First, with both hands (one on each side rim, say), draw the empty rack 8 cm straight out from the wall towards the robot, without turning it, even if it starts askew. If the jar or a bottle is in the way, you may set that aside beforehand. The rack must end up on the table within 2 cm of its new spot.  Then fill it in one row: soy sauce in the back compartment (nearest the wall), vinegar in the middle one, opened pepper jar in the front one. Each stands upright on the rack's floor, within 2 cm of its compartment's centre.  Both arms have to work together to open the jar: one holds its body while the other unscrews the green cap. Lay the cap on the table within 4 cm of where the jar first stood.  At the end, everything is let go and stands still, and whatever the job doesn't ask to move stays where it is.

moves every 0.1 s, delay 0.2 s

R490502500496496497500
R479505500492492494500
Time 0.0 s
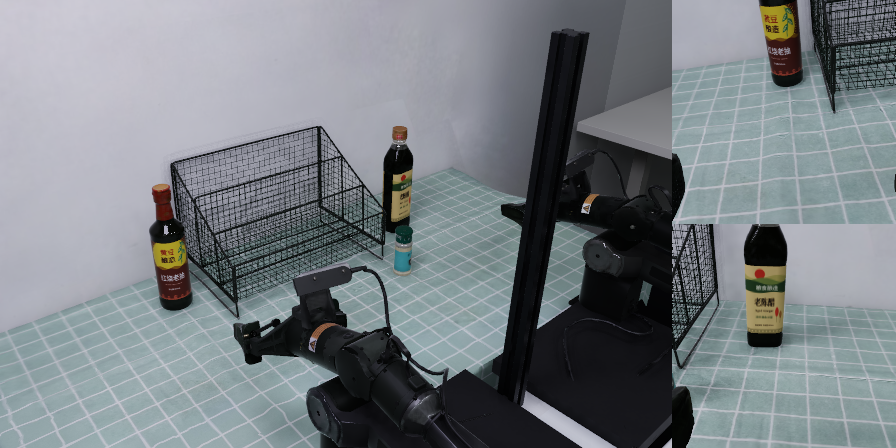C529 R587641533438524574575492565100 L475644439441532574580512558100

R469504500490488492493
R464499501491487492493
R460500502490487490492
R457502502488487488495
R452504502487488486492
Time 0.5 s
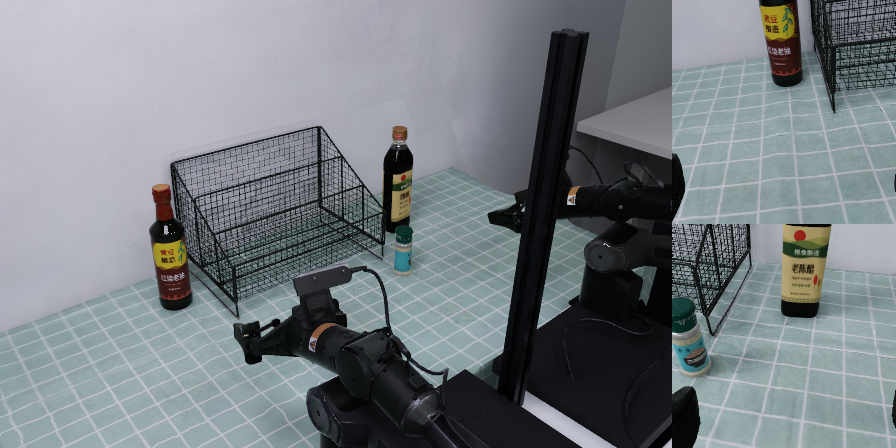C529 R576646532432544559564495577092 L475644439441532574580512558100

R448505503487488485494
R445507502486489483491
R444511501485490480493
R446513501486492478491
R449514501487493478494
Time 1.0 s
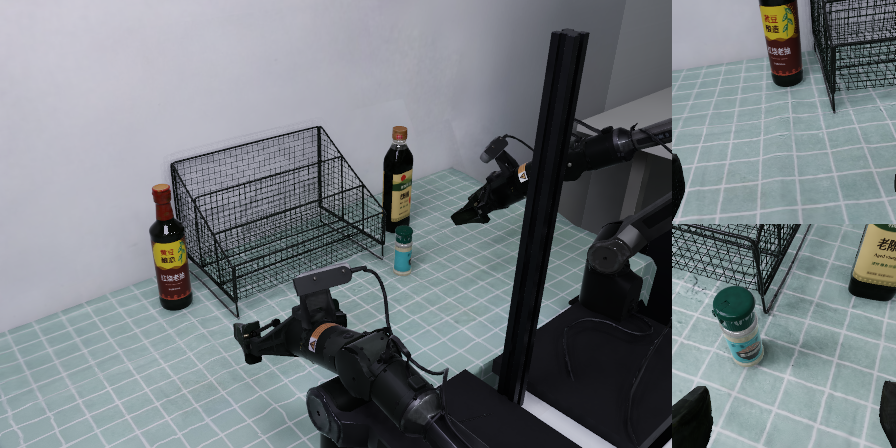C529 R555648533438570535549500587078 L475644439441532574580512558100

R458511501490495481494
R466509500493495484500
R481506499496497490500
R492504500498499494500
R499502500499499497500
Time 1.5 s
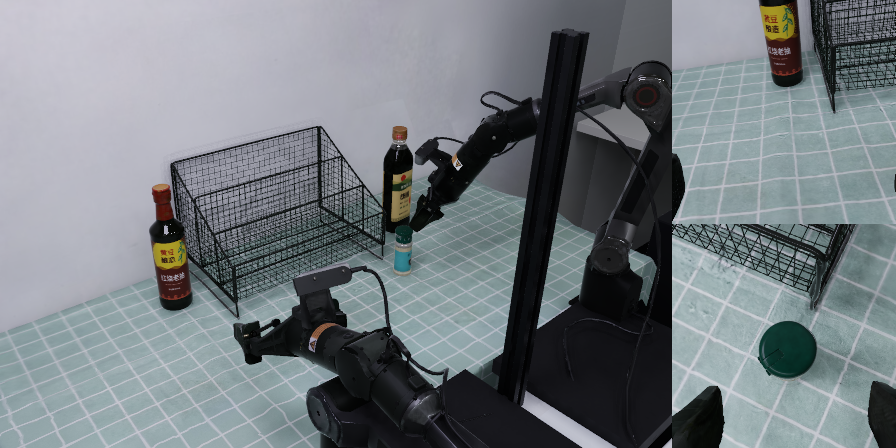C529 R538653533456587519542501591070 L475644439441532574580512558100

hold
hold
hold
hold
hold
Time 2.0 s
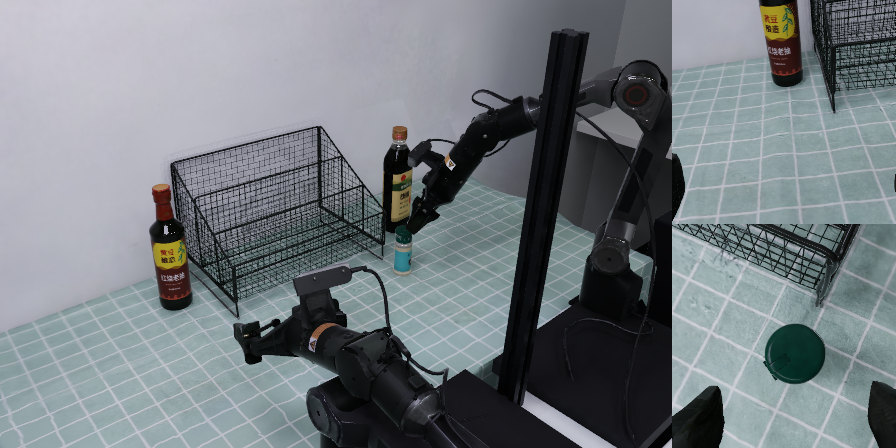C529 R538654533457589519542501591070 L475644439441532574580512558100

hold
hold
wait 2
R495508502
R491515504
R487520506501501501493
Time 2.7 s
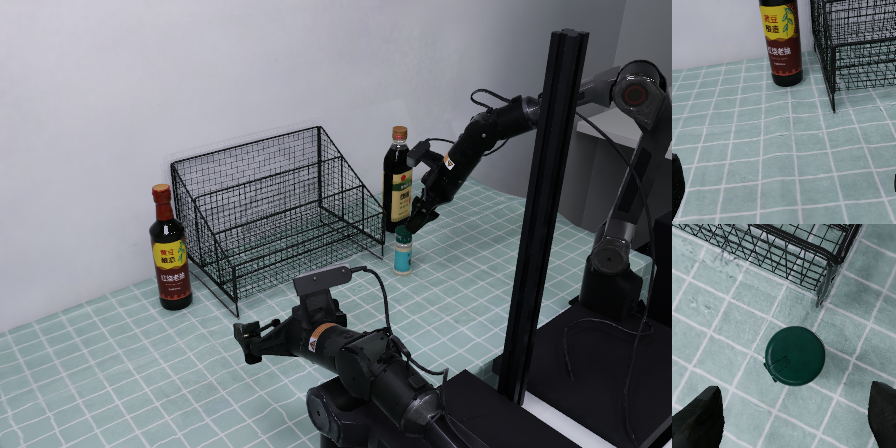C529 R538654533458589518541501591070 L475644439441532574580512558100

R485521508501501502493
R484521508501501503493
R485522508
R490514506
R495506503
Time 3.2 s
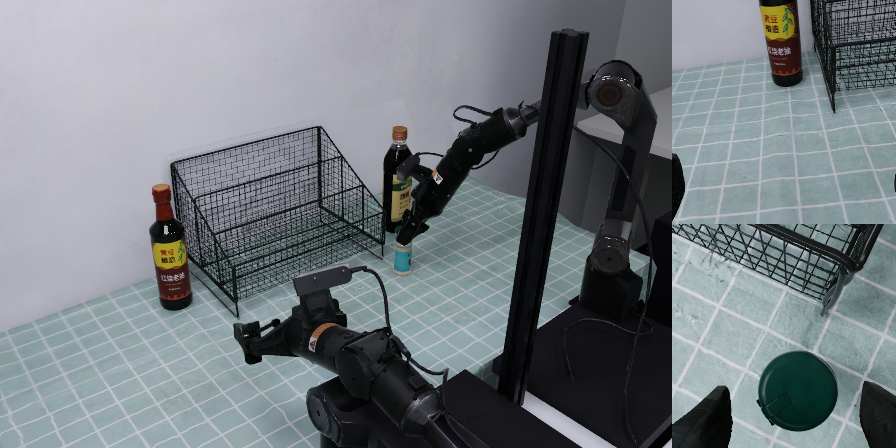C529 R532664535458589518542501591060 L475644439441532574580512558100

R498500502501500501460
R499499501501500501460
R499499501501500501460
R499499501501500501461
R499499502501500501461
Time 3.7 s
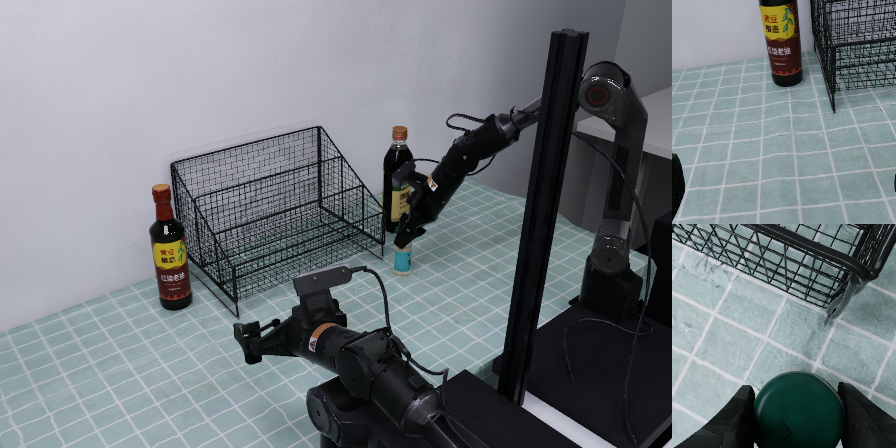C529 R531666536458589518542501591039 L475644439441532574580512558100

R499499502501500501461
R504489499
R509478496
R524477486
R536481477500499500490
R546492470500497499490
R550499467500496499490
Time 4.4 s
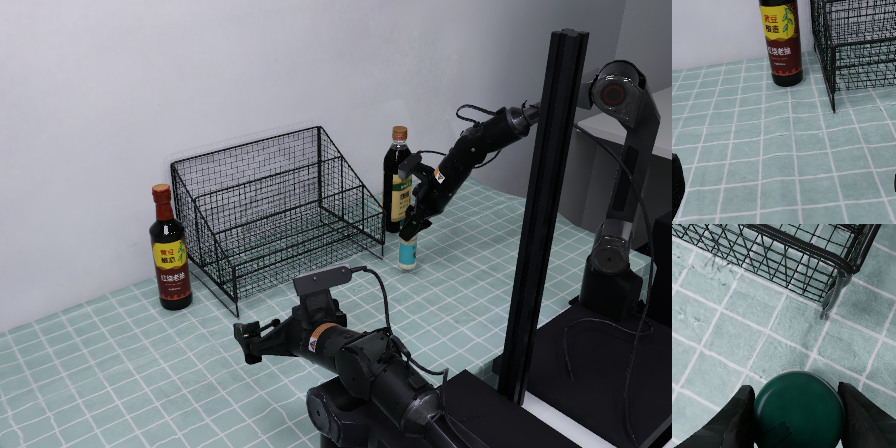C529 R537659533457588519541501591039 L475644439441532574580512558100

R548505468500496500490
R544508470500496500490
R530516479500497500490
R517522488
R506515495
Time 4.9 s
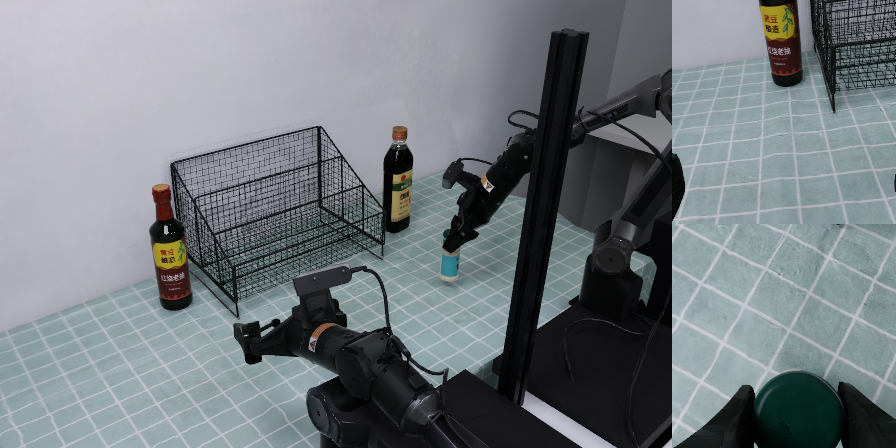C529 R556661520458589516537501593039 L475644439441532574580512558100

R500505499
hold
hold
hold
hold
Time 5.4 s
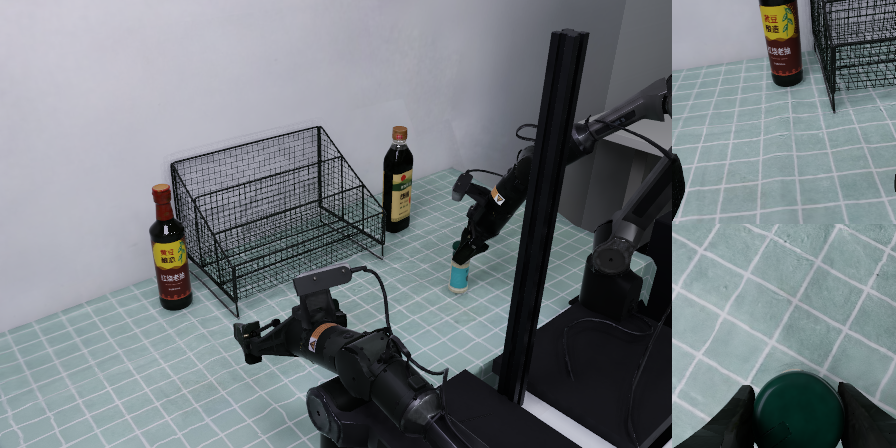C529 R558665519457589516536501593039 L475644439441532574580512558100

R500501500501499501523
R500501500500499500523
R500500500500499500520
hold
hold
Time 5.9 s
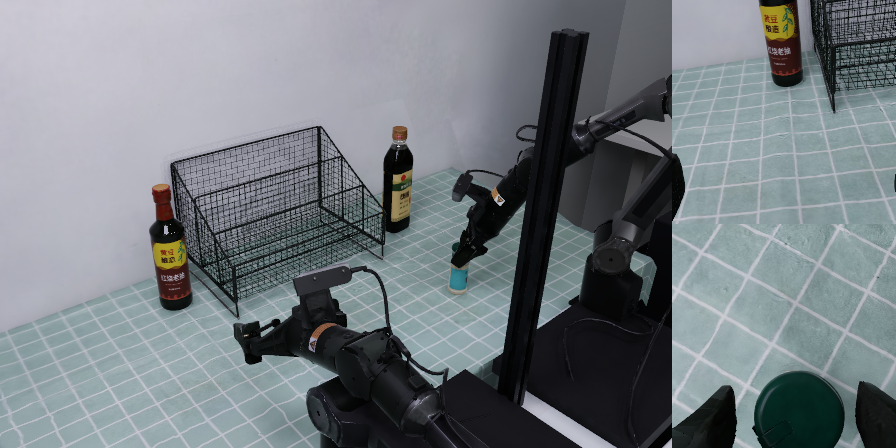C529 R557665519456588516535500594061 L475644439441532574580512558100

hold
hold
R503492499500498505500 L496499510500501499495
R505483499500496509500 L493498520500503498495
R500473500501496515500 L489496529500503497491
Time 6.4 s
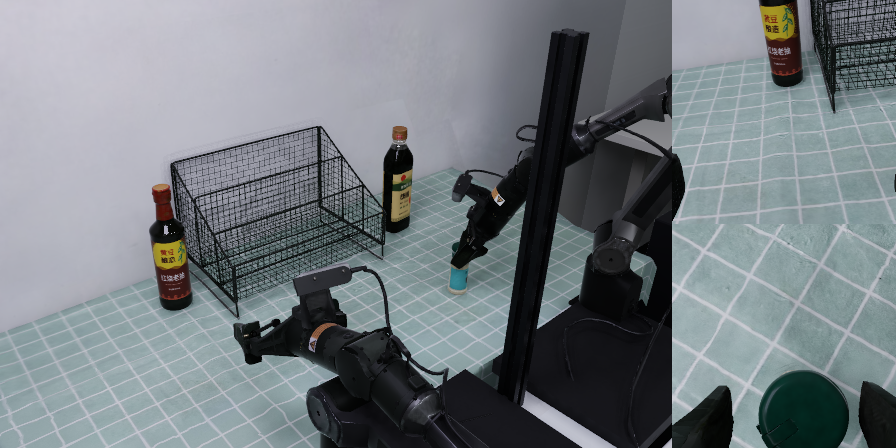C529 R557664519455588515534501594061 L474644440441533574580512558098

R494468501502497519500 L487494533501503496493
R486467509502504521500 L486493537501502496490
R479465518502511523500 L485490541502502496493
R468472529504518521493 L481488549502500496487
R460479535507521518493 L478488555502499496489
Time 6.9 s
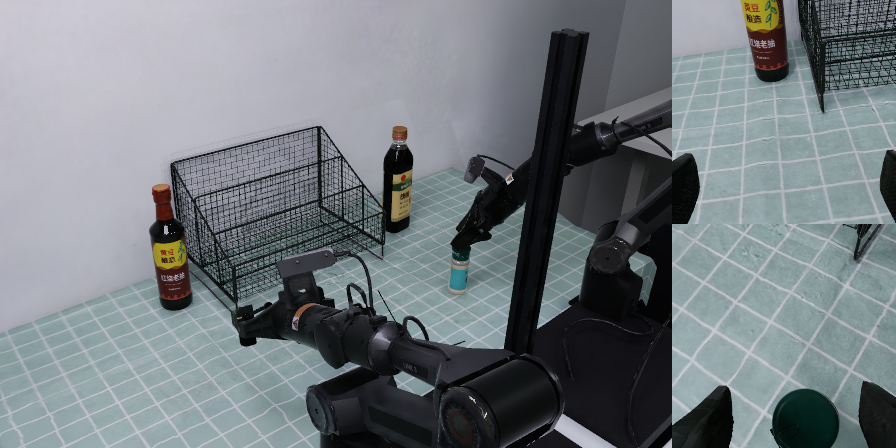C529 R553653520434573517533509594061 L470645452447540575584509554083

R455482538509524515492 L475488560501497497484
R454482538509526514495 L474489562501495496489
R458482538510528509494 L474491561500495496485
R460483537510528506500 L474493560499494495489
R467486531509525501500 L479494551499495496489
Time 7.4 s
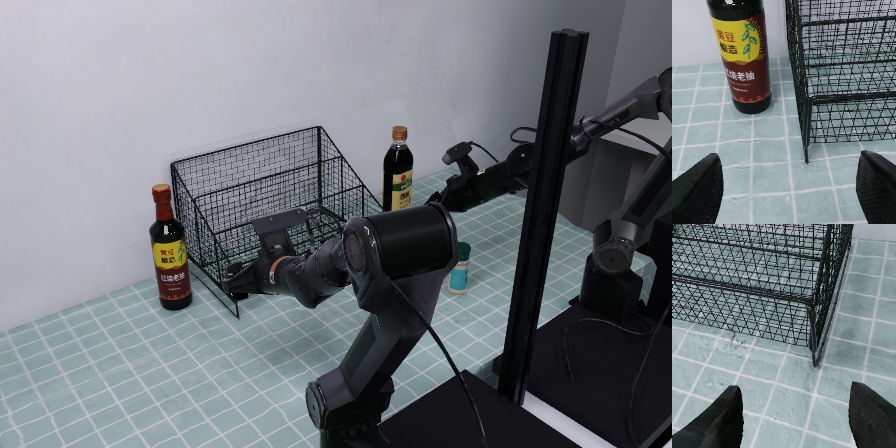C529 R536646535431556546560508579049 L461643475449547572582503557057

R474489525508523498500 L484496542499496496493
R485493514505514497500 L492500524499498497500
R494496507503507498500 L497502512
R498498502 L500502505
R498498500 L501502504
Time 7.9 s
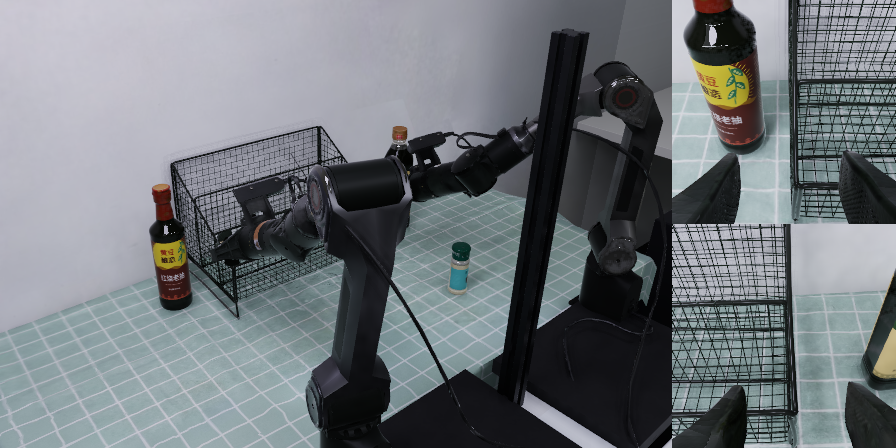C529 R526643544448551569580500560048 L454641489446549569579500561046

R497498499 L501501504
R497498499 L501501504
R497498499 L501500504
R497497499 L501500504
R497497499 L501500504
R498498500 L501500504
R499498500 L501500505
L501501504
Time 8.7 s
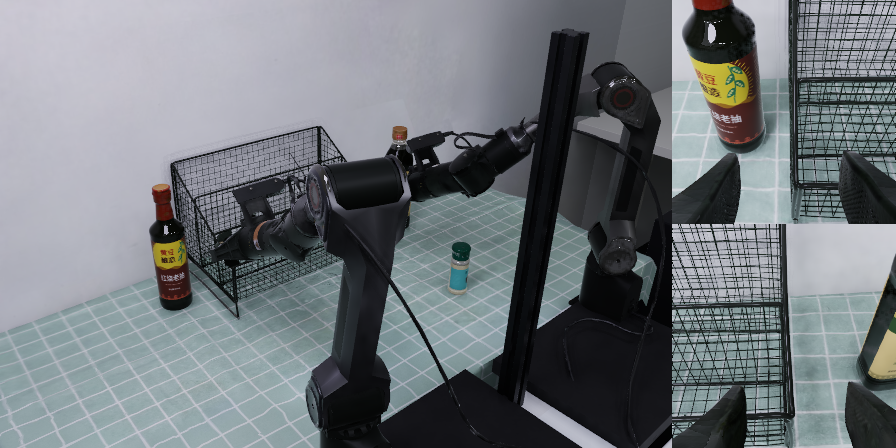C529 R526643544448551569580500560048 L454642490447549569579500561046

L501501503
R499499500 L501501502
L501500502
R499498500 L501500502
L501500502
L501500502
L501500502
L501500502
L501500502
L501500502
L501500502
L501500502
L501500502
R493507508 L495507510
R487514516 L489514518
R482520522 L483519524
R481523524 L479518526
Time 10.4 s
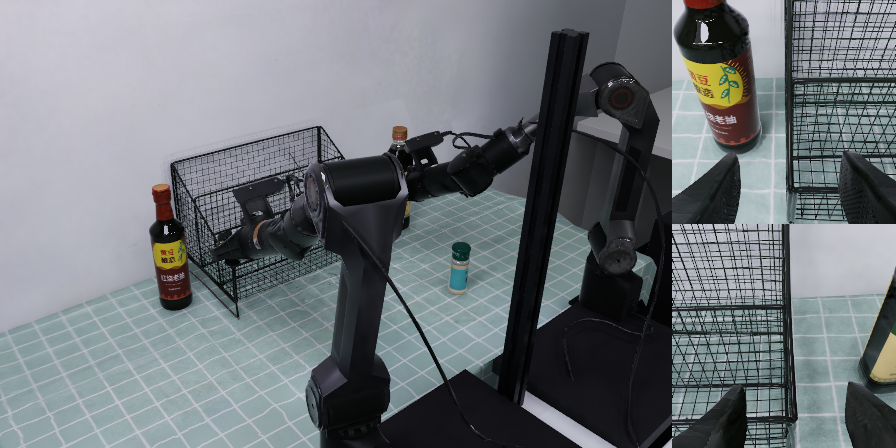C529 R524644546448550570580499560048 L454645493448551569580500560046

R480523524 L477516525503499501500
R480522524 L478515525503499502500
R487515516 L484507516503499502500
R494508508 L490500508503499502500
R498503502499499501460 L494496502503499501460
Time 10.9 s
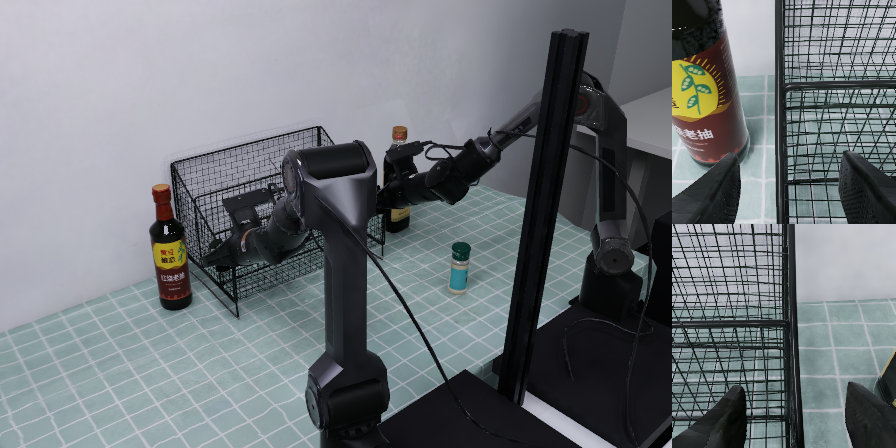C529 R516653555448550569580499560048 L448654503449552569580500560046

R499502501499500501460 L495495501502499501460
R500503501499500501467 L495496501502499501471
R500503501499500500486 L495496500502499501491
R500503500 L497496501
R500503499 L498496501
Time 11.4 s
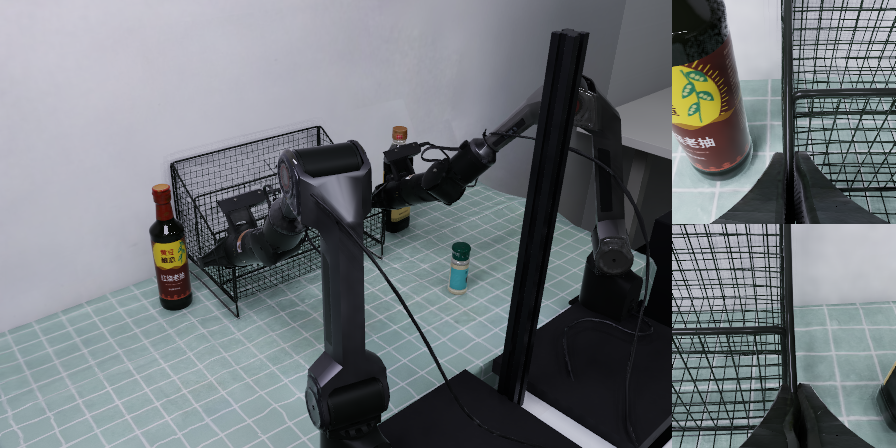C529 R516653557448550570580499560002 L446654503448551568580500560002

R499503499 L498496501
R504500493 L503493496
R508497487 L507490490
R514498482 L512491484
R517498480 L516491481
R518499480 L517492481
R517499480 L517492481503500501499
R517499480 L516492481503500501499
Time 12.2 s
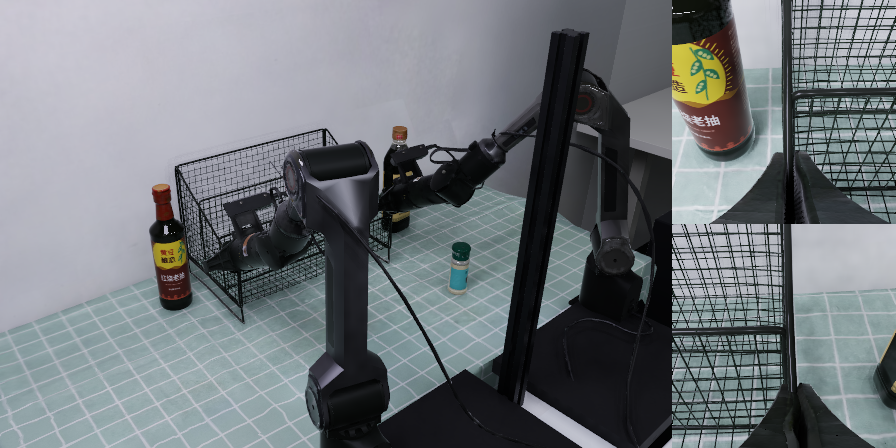C529 R521653550448551569580500560002 L451654497449552568580501560002

R517498480 L517492481503500501499
R518500481 L517493482503500502499
R517501482 L516495483503500502499
R512501488 L511494489503500502499
R507500494 L506493495503500502499
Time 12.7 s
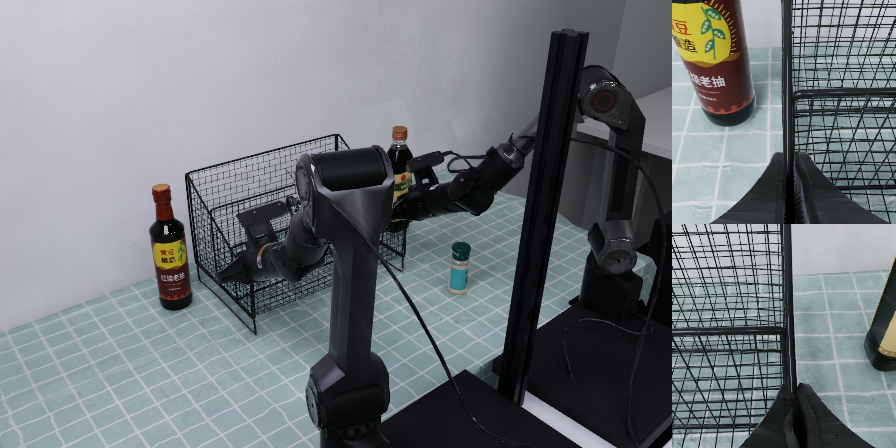C529 R527653542448551569580500560002 L457654489449552568580501560002

R503500498 L503494498503500501499
R503500498 L502494499503500501499
R502500498 L502494499503500501499
R502500499 L501494499503499501499
R502500499 L501494499503499501499
R502500499 L501494499503500501499
R502500499 L501493500503500501499
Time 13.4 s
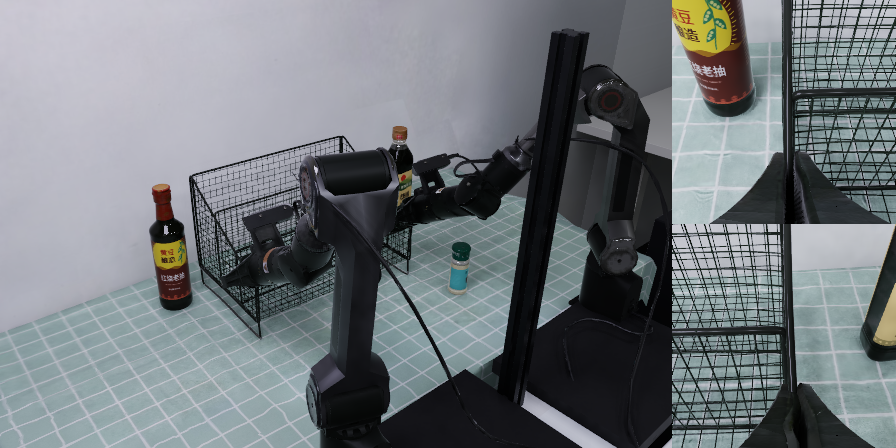C529 R529653541448550569580500560002 L458654488448552568580501560002

R502500499 L501494500503500501499
R502500499 L501494499503500501499
R502500499 L501494499503499501499
L501494499503499501499
L500493500503499501499
L500494500503500501499
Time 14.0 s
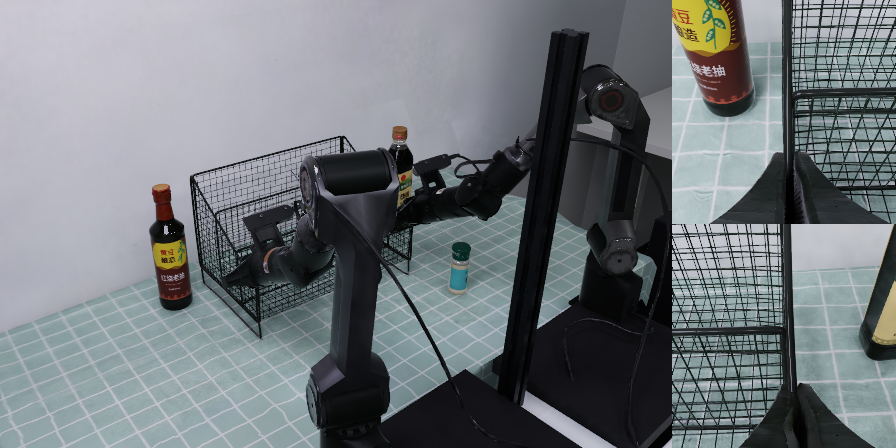C529 R529653541448550569580500560002 L459654488448552568580501560002

L500494500503500501499
L500494500503499501499
L500494499503499501499
L500493499503499501499
L500493500503500501499
L500494500503500501499
L500494500503499501499
L499494499503499501499
L499494499503499501499
L500493500503500501499
R500500500499500500533 L500493500503499501534
R500500500499500500533 L500494499503499501534
R500500500499500501523 L499494499503499501523
R500500500497501502505 L498494499503499501505
R500501500497502503500 L498494499503499501500
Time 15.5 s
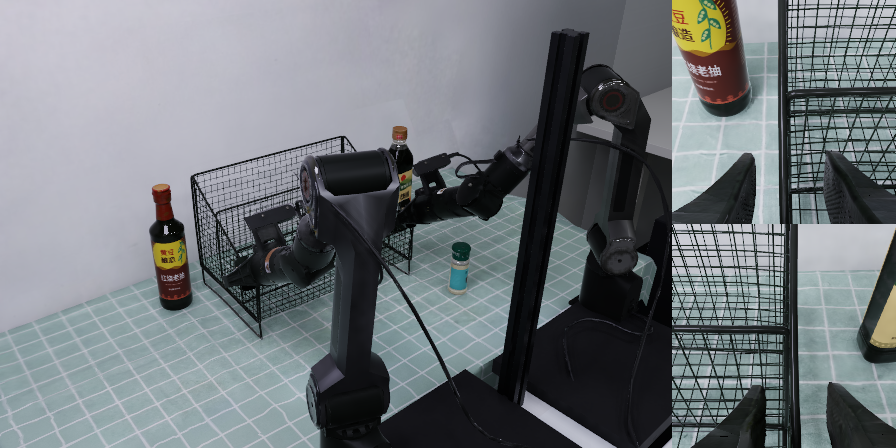C529 R529653541448550569579497562033 L459654488449552568580501560035

R500501500497502503500 L498494498503499501500
R500502501496502503500 L498494498503499501500
R502487499500501507500 L499483496505500503500
R503472497503500510500 L501472494508502504500
R508462507507496513500 L496463495511503506500
